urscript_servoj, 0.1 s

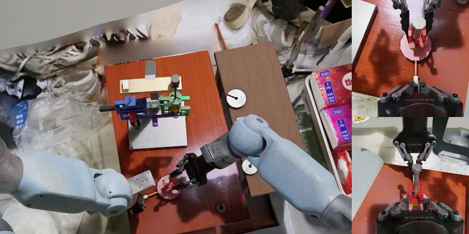R joints -40 57 -19 79 -5 1 -64, 319 -7 44, -19 68 -71, 96 27 -1, 26. L joints -21 -66 114 -101 -83 23 -17, 297 75 13, 6 -19 -98, -97 -26 -1, 8. Camera 108 6 1352, 30 -4 -95, -13 -99 0
servoj([-0.6951, 1.0023, -0.3300, 1.3875, -0.0814, 0.0107, -1.1104]) # right
rq_move(192) # right
servoj([-0.3674, -1.1552, 1.9854, -1.7715, -1.4463, 0.4004, -0.2977]) # left
rq_move(234) # left

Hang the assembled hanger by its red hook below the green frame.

rq_move(255) # right
servoj([-0.3640, -1.1692, 1.9769, -1.7635, -1.4580, 0.4050, -0.3022]) # left
rq_move(255) # left
